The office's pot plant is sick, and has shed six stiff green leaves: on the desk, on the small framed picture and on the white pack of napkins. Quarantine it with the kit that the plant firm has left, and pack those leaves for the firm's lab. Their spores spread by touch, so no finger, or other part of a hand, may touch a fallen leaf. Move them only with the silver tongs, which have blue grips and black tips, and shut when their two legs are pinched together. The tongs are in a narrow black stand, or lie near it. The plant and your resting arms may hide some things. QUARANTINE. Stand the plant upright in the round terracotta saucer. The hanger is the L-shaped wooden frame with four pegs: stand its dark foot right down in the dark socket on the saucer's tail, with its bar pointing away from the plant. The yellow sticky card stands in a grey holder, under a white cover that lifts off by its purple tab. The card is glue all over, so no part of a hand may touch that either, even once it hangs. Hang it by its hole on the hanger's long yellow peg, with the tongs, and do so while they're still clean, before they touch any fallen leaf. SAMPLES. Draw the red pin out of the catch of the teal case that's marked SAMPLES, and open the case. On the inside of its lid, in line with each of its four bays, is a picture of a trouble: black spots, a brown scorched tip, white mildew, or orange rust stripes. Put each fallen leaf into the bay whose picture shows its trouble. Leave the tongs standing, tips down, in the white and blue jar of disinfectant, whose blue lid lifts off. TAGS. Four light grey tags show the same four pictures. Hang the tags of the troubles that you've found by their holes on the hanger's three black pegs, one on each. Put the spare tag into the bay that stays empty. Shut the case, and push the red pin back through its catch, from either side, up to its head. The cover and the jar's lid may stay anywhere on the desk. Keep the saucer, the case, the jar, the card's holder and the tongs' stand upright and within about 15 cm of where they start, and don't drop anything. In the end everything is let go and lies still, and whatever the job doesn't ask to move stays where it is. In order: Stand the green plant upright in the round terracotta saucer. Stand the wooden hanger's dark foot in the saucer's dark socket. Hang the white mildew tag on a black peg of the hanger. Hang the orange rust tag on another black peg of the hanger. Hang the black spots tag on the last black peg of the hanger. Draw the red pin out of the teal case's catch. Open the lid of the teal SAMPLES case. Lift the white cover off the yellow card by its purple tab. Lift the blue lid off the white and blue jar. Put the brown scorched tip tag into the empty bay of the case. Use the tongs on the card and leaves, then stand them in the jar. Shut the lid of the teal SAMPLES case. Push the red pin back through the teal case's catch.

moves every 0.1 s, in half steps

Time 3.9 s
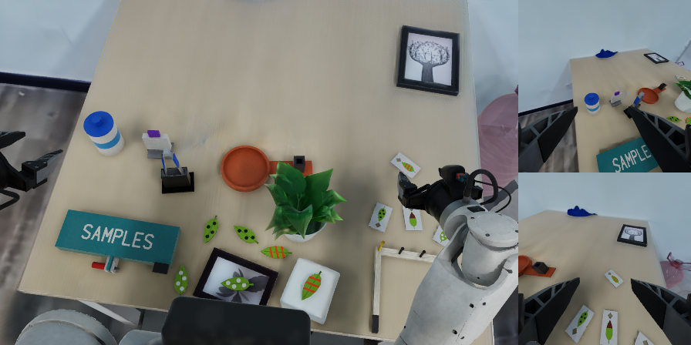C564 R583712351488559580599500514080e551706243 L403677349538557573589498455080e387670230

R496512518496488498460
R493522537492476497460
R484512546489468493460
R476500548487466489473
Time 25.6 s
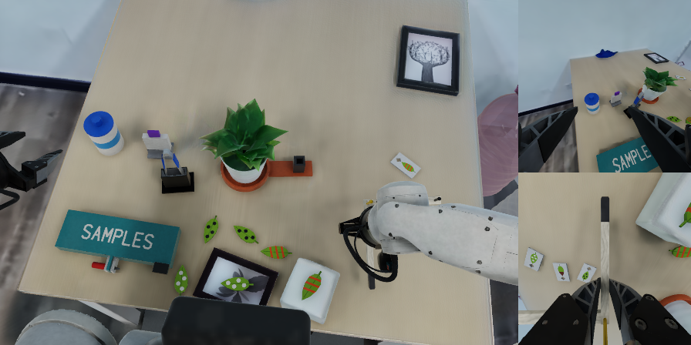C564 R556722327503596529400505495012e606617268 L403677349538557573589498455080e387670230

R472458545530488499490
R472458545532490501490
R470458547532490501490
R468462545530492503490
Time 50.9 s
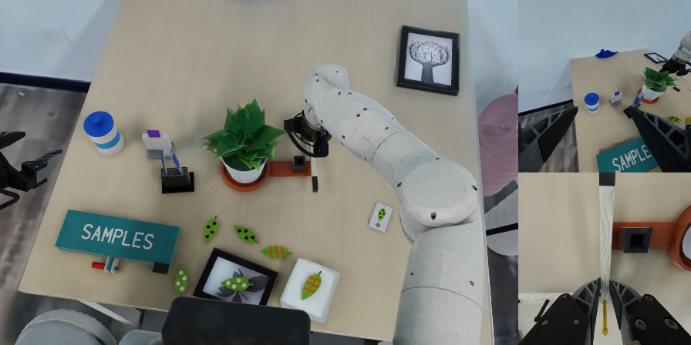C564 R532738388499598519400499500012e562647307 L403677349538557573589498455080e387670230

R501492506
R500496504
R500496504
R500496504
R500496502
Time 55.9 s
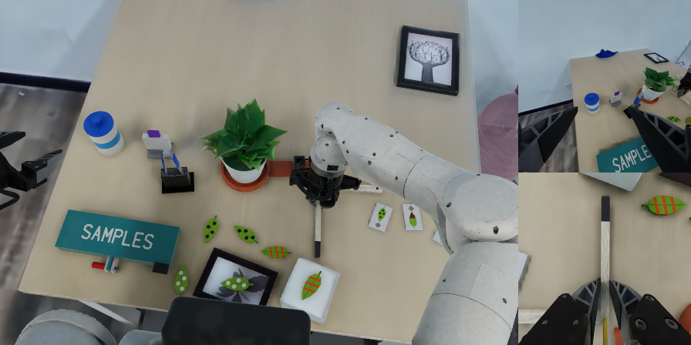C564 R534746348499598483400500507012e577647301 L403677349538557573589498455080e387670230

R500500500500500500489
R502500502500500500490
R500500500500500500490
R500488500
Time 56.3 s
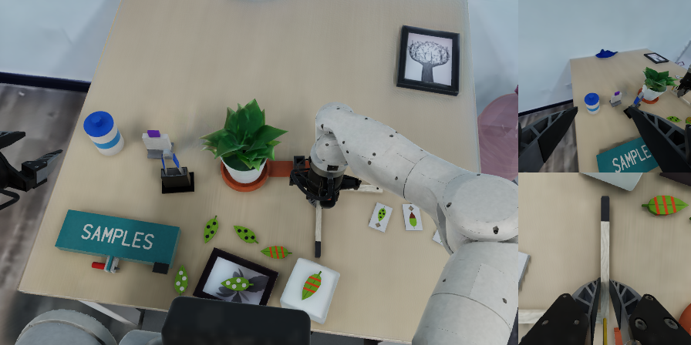C564 R534745348499598482400500507012e577646301 L403677349538557573589498455080e387670230

R498474500
R500466504
R500466504
R500478504
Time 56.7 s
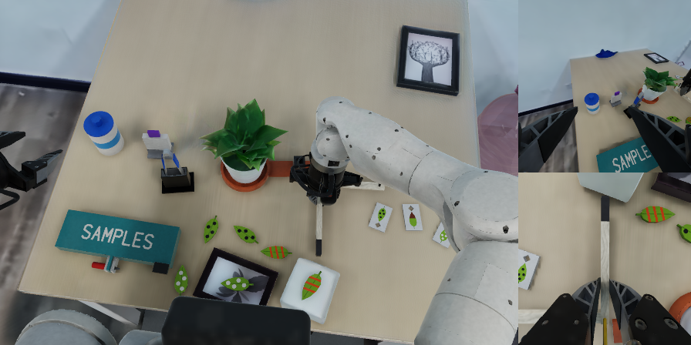C564 R534740347499598482400500507012e579644301 L403677349538557573589498455080e387670230

R500490504
hold
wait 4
R501486506514500501490
R499472510528500500490
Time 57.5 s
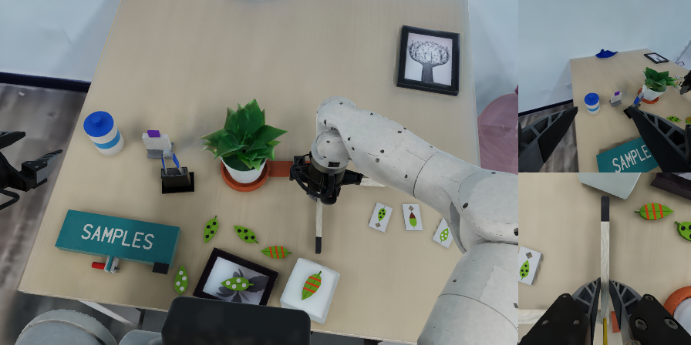C564 R534738349499599490400500507012e581642299 L403677349538557573589498455080e387670230

R501462512534500501490
R501460514536500501490
R501458514536500499490
R497458512536498499490
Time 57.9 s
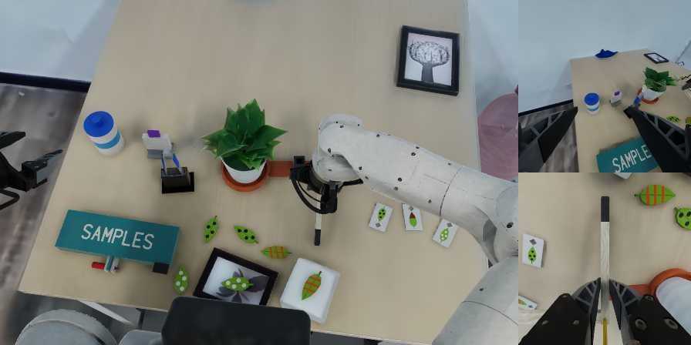C564 R534730352500599517400499507012e590639293 L403677349538557573589498455080e387670230

R495458512536498501490
R495460512538498501490
R493460513538498499490e526508472
R493462511536498499490e520512476
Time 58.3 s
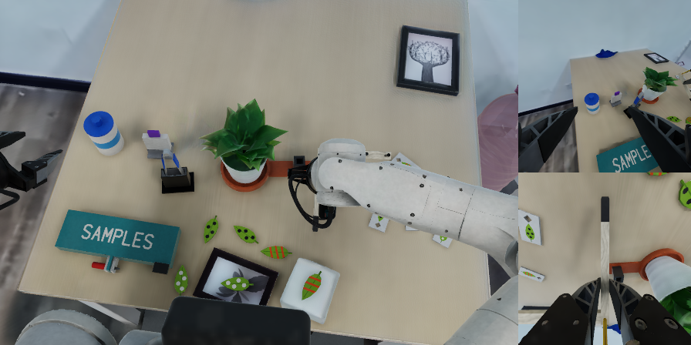C564 R532720356500590544400498505012e596638288 L403677349538557573589498455080e387670230

R491466511534498499490
R493466511534498497490
R491466511534498497490
R489468511536498499490
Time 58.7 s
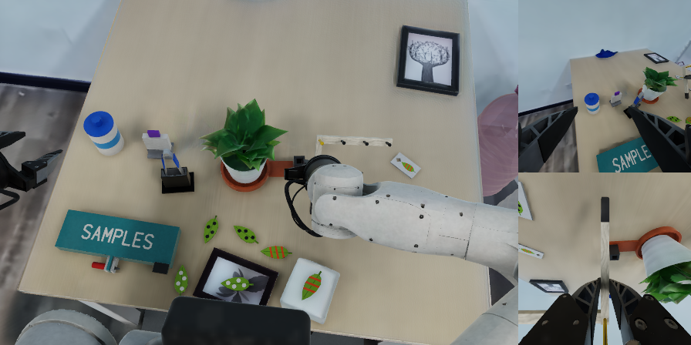C564 R530712360501574567400498503012e598640285 L403677349538557573589498455080e387670230

R489468511536498499490
R489470509534498497490
R485470513534496497490
R481470514534496499490e494528502
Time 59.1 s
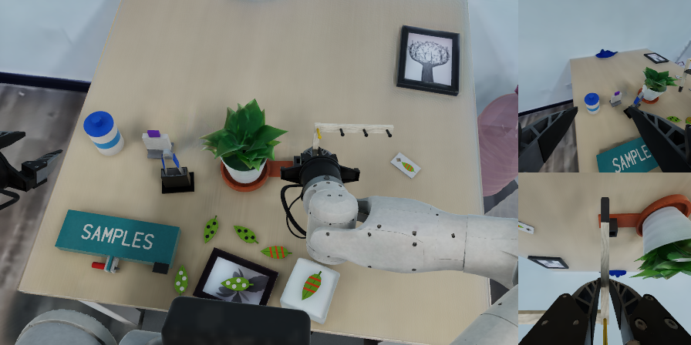C564 R528703364501553585400499502012e597642285 L403677349538557573589498455080e387670230

R481472516534498499490e490530505
R481478516534498499490
R482484520532496497490
R484490519528496498490
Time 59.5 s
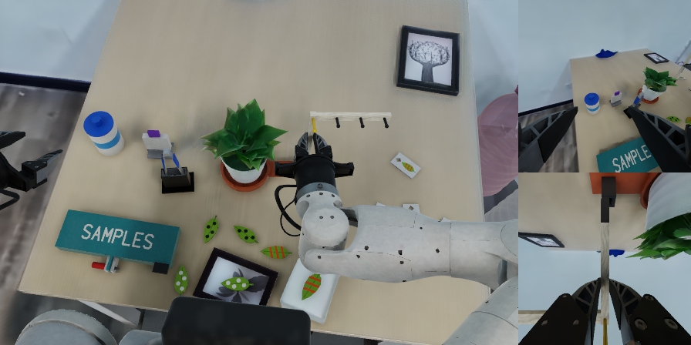C564 R525697369500529596400499500012e595647287 L403677349538557573589498455080e387670230

R487496515520498498490
R491510511514498499490
R491516509510498499490
R495520506508500499490
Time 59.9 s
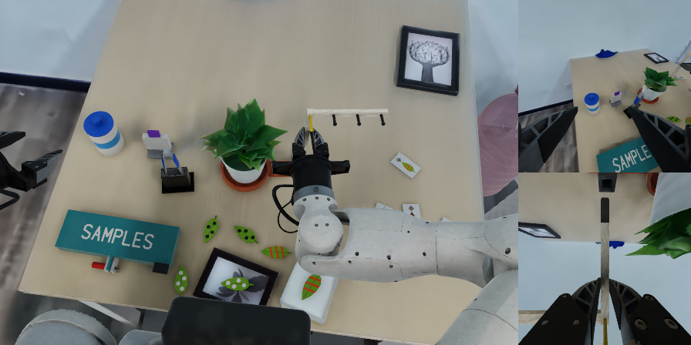C564 R524697371499519598400500499012e592650289 L403677349538557573589498455080e387670230

R494512504
R496514500e498518496
R496512498e499518494
R500518498
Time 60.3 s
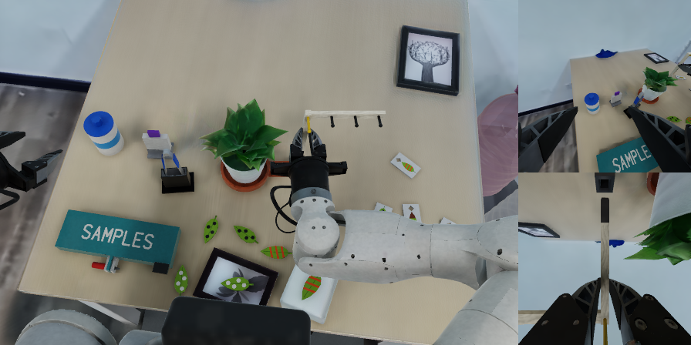C564 R524699372499517599400499500012e591653289 L403677349538557573589498455080e387670230

R500518500
R498510500
R496506498
R496504498
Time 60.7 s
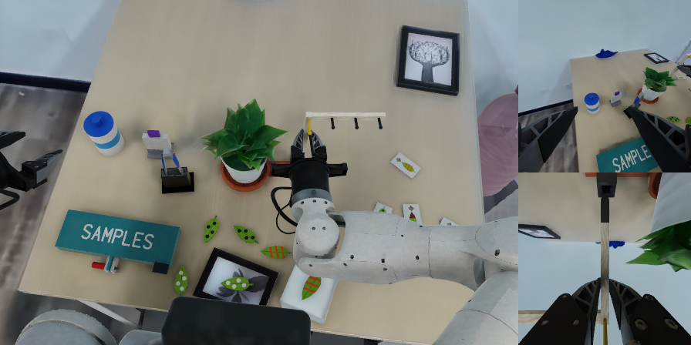C564 R524701372500517599400500500012e591654289 L403677349538557573589498455080e387670230

R496502498
hold
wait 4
R500504498
R500506496
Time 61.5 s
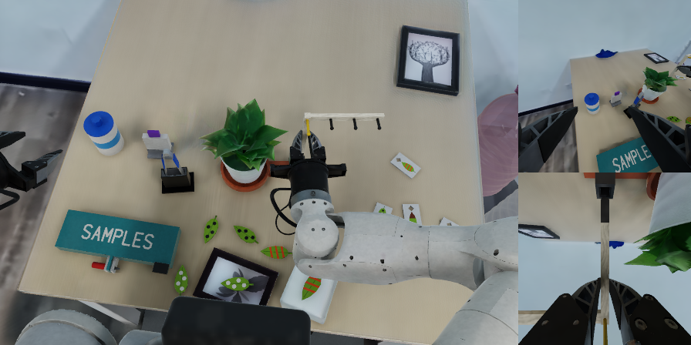C564 R523701371499517599400500499012e591654289 L403677349538557573589498455080e387670230

R502508496
R502508498502500500490
R502508500
R502510500
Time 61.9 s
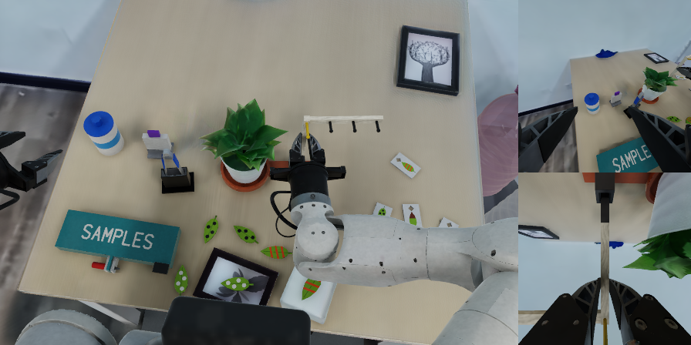C564 R523702371499516599400500499012e591655289 L403677349538557573589498455080e387670230

R502508500
R502510500e501516492
R502510500e501516492
R506512499
